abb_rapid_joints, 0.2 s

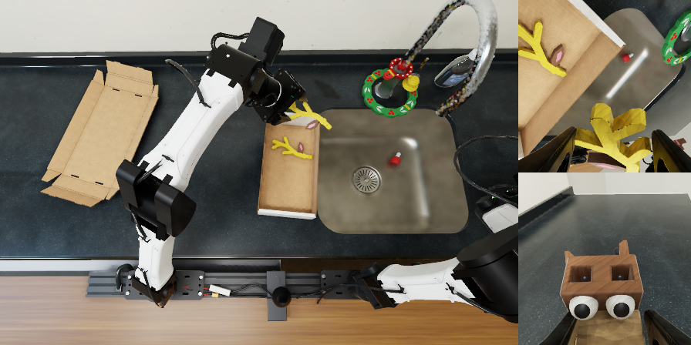R joints -58 105 49 41 13 8, 234 -700 144, 30 -92 -26, -95 -30 -6, 42. L joints -29 127 126 -65 31 -69, 406 -79 192, 5 -62 -78, 53 -65 55, 54. Camera 90 1 780, 26 1 -96, 0 -100 -1
T_ROB_R: MoveAbsJ [-58.1,105.4,49.2,40.7,12.8,7.7], vmax, fine, tool0;
T_ROB_R: g_MoveTo 41.7;
T_ROB_L: MoveAbsJ [-29.4,126.5,125.9,-64.5,30.6,-69.3], vmax, fine, tool0;
T_ROB_L: g_MoveTo 54.2;

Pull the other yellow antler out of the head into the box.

T_ROB_R: MoveAbsJ [-59.1,107.4,48.0,40.8,17.5,9.2], vmax, fine, tool0;
T_ROB_R: g_MoveTo 35.0;
T_ROB_L: MoveAbsJ [-29.9,129.4,128.4,-66.5,27.7,-75.3], vmax, fine, tool0;
T_ROB_L: g_MoveTo 47.3;
